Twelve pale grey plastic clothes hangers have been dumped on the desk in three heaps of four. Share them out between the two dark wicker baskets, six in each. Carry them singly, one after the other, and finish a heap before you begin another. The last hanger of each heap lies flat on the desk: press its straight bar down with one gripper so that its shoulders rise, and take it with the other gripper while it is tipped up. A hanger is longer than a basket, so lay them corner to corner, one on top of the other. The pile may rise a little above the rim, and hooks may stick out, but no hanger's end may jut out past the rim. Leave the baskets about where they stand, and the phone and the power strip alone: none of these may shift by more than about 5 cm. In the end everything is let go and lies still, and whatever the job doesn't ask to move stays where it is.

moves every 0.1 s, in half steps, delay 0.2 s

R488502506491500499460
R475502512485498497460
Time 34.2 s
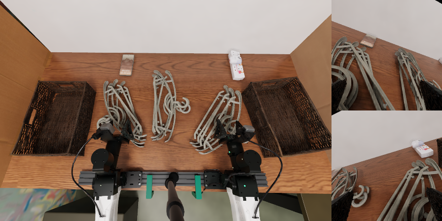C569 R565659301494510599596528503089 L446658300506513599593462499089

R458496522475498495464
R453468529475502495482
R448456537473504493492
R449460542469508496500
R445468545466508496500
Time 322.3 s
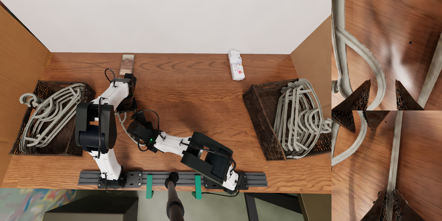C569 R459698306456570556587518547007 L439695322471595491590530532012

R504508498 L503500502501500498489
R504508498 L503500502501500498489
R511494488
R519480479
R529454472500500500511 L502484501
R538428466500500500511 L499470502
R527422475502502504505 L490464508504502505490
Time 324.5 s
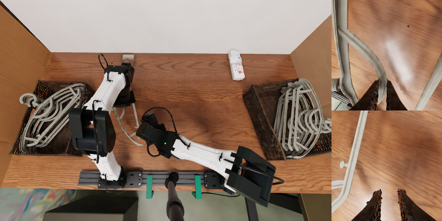C569 R479681296466580549588510546018 L441677321475596486591528530011

R463386518516502530500 L488460511514500505490
R470398518515502527500 L489466509511500505490
R482428512511502520500 L491478506508500503490
R491464506508502510500 L496492502
R498490503
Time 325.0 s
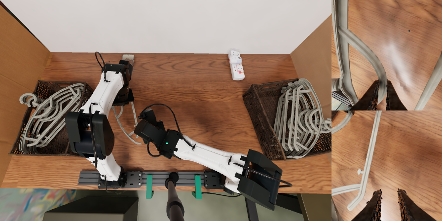C569 R474669298457573554587517547018 L440672323473596492590528532011

hold
hold
hold
hold
hold
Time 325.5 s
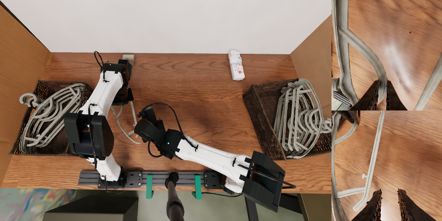C569 R474668299457571555587517546018 L439672323472596492590529532011

R522498500497500498514 L482492497501504503490
R542496502493500495514 L465482495501510503490
R568494503488500492507 L441468493503516507490
R589502505485498487500 L428460492502520508490
R588514503483496486500 L432464489499522509490
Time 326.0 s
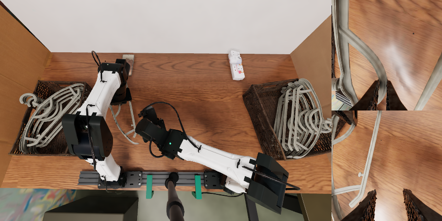C569 R478664299457571555587518545031 L435670323472596494591529530011

R584518498483492486500 L432468489498526510490
R586520496481492485500 L431468491498528510490
R591518495481490485500 L425462489498528510490
R563520493486490488500 L447474492497522508490
R563518490485488490500 L447476495497524508490
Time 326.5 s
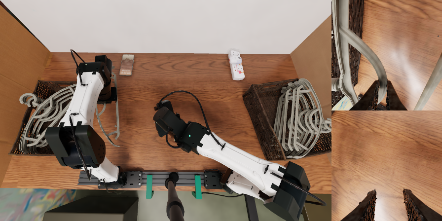C569 R494661302463577551590516541031 L422662321467594498592533521011

R573522490480490486500 L442474499499526509490
R589520494480492484500 L426464498500526510490
R561516493485490490500 L445470498500522510490
R556510493487488491500 L446468501500524510490
R566508492484488491500 L441468505502526511490
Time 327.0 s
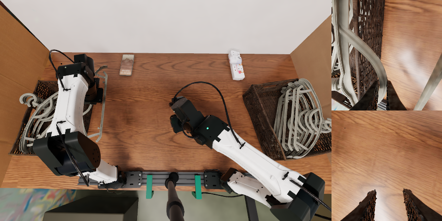C569 R511660304469584545591513539031 L407656319462592502592538508011

R580504497482490490500 L426462502501526513490
R552500499489488495500 L446468501500522510490
R543494501491486496500 L444466503501524513490
R549490500488486496500 L436466504501526513490
R564490503486490495500 L422462500503526514490
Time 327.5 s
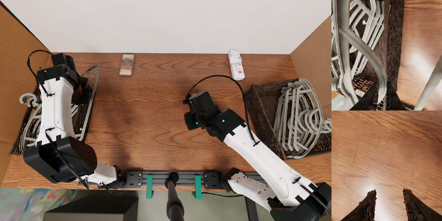C569 R525660304474589538592510539031 L396651318457590508590543497011

R551490504490488498500 L419460497500528514490
R536494501491488499500 L422460500500530514490
R527496499493488500500 L424462504500532514490
R515500496493488500500 L423466505500532514490
R505502496494490501500 L425468506500532514490
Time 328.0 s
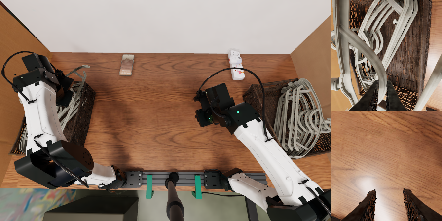C569 R537658306478592533592508538031 L378644316449585514584552487011

R496504495493492503500 L425472506498532513490
R496504495493494503500 L424478508498532510490
R496504495493494503500 L426488512496532509490
R499506494493494503500 L433500517495530507490
R498508496493496503500 L448514520493526503490
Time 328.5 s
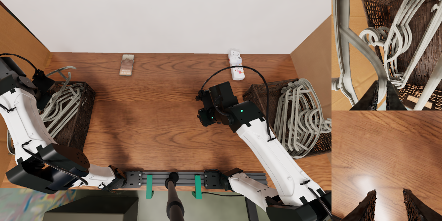C569 R538657306478592532591508540031 L362636314442579521575562477011

R497508498 L461528522492524494490
R497506498 L467534523492520490490
R498504499 L472538522494516488490
L478540521495512487490
L484536520496512488490
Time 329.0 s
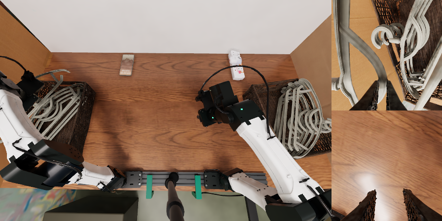C569 R537658305476593529590510542031 L352635313442578524570563466011

L488534521496508488490
L494538520497508486490
L495540521497506486490
L495542518499504484490
L495536518499504487490
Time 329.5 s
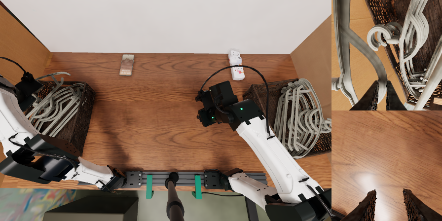C569 R537658305476593529590510542031 L349639314447582522572558461011

L496528517500504490490
L497524518501504491490
L497524518503504492490
L497526518503502492490
L499528516501502491490
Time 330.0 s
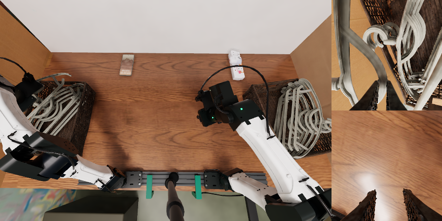C569 R537658305476593529590510542031 L349640314449583522573555460011

L498522513502502494490
L499512509
L499500504
L499500502
hold
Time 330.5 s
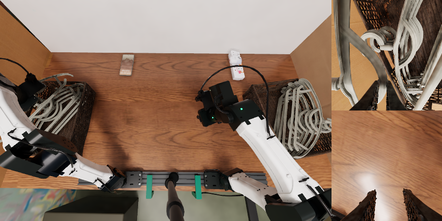C569 R537658305476593529590510542031 L349644316452585523574553459011

hold
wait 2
L503518499497498493490
L504534498495496489490
L505554496493496483490
L505566496490494479490
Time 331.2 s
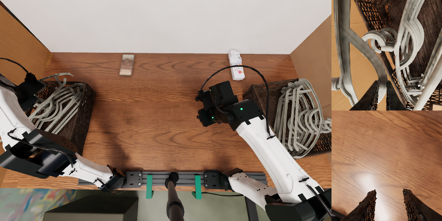C569 R537658305476593529590510542031 L349645316453585523575552459011

L504568498490496479490
L502558501494496481490
L501542503495498487490
L501530503495498489490
L502524504497498491490
